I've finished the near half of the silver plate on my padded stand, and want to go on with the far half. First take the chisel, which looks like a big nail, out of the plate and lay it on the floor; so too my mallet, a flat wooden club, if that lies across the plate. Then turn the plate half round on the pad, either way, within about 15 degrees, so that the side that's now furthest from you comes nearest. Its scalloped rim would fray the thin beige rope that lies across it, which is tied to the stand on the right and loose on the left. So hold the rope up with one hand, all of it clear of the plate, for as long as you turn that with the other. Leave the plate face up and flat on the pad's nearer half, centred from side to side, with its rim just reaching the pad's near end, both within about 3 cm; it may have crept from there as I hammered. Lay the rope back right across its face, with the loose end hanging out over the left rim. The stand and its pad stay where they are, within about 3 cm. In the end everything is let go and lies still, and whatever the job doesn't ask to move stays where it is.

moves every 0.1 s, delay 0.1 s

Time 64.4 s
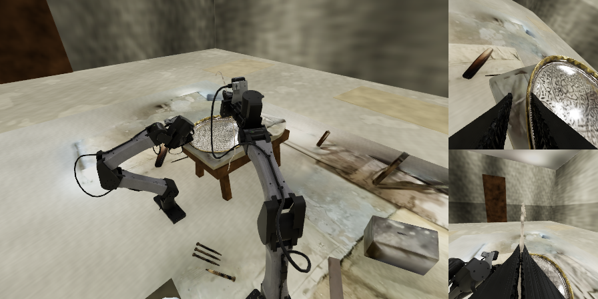C535 R497571445456479587589500545002 L451639479506542591590459513032

L507507500499504498469
L507507499498504500469
L504508498497504503487
L501511497496503506493
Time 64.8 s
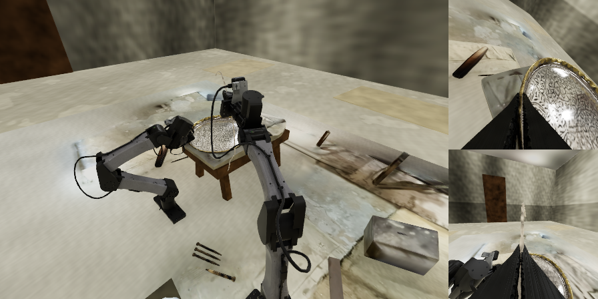C535 R497571445456479587589500545002 L453637480510539592587453511008

L501511497496503506493
L501511497496503506493
L500505497496503506493
L500499496496503506493
L499492496497503505493
L499486496497503505493
L499488496497503504493
L499491496498503504493
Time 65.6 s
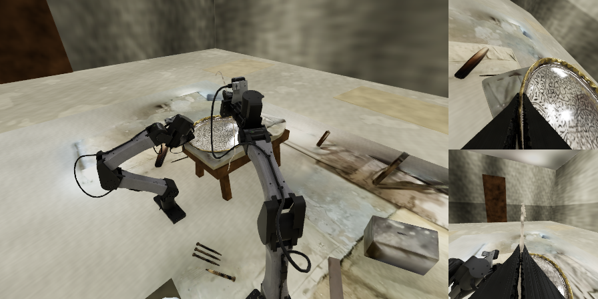C535 R497571445456479587589500545002 L453636480509540591588455512008

L499494496498503503493
L499494497499503502493
L498494497499502502493
L499495497499503502493
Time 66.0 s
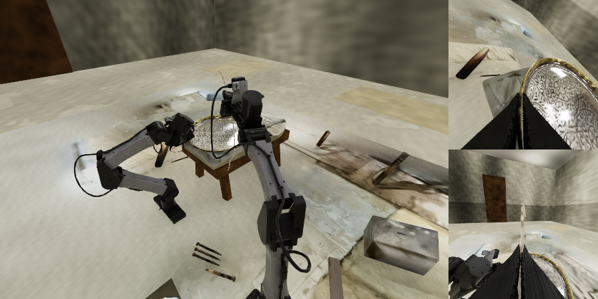C535 R497571445456479587589500545002 L453635480509541591588455512008

L500495497499502502493
L499497498
hold
hold
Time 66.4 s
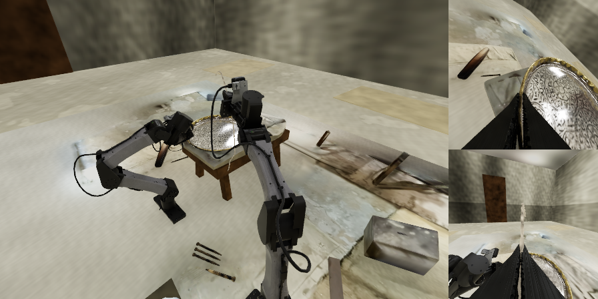C535 R497571445456479587589500545002 L452634479510542590589456511007

hold
L500498505500504501494
L499496510501508501494
L500492513501512501494
